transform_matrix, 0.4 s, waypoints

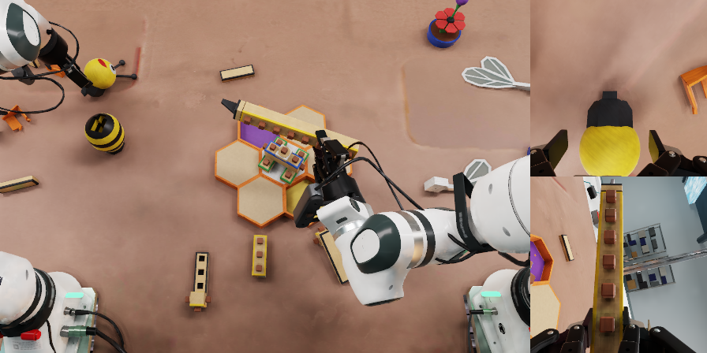R 307 -85 217, 96 26 -14, 20 -20 96, 32. L 566 514 90, 11 -14 -98, 78 63 0, 87. Camera -89 19 1042, 36 1 -93, 0 -100 -2
right matrix: -0.220 0.197 0.955 0.307 0.945 -0.201 0.259 -0.085 0.243 0.960 -0.142 0.217; gripper: 0.032
left matrix: -0.616 0.780 0.111 0.566 0.768 0.626 -0.137 0.514 -0.176 0.001 -0.984 0.090; gripper: 0.087

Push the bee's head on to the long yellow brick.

right gripper: 0.000
left matrix: -0.630 0.769 0.107 0.569 0.761 0.639 -0.116 0.508 -0.158 0.008 -0.987 0.046
